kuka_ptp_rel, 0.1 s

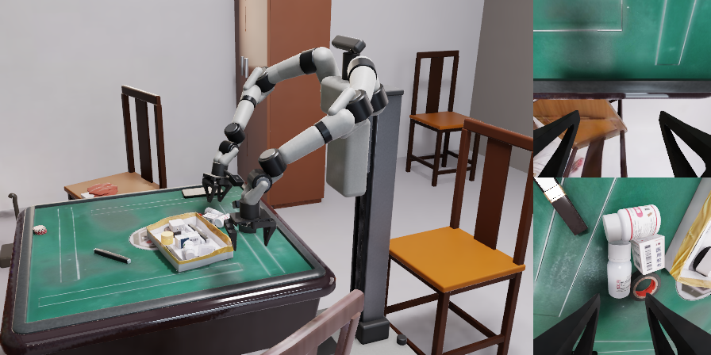R joints -62 43 -86 -96 -12 19 -41, 455 -113 74, 23 13 -97, 84 47 26, 50. L joints -66 52 -76 -67 1 4 -62, 474 376 128, 0 0 -100, -100 0 0, 89. Camera 890 1712 840, -31 -89 -34, -94 33 0

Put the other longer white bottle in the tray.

R: PTP_REL {A1 0.09, A2 0.14, A3 0.12, A4 0.04, A5 0.01, A6 -0.13, A7 0.20}
R: GRIP(51.7)
L: GRIP(90.0)
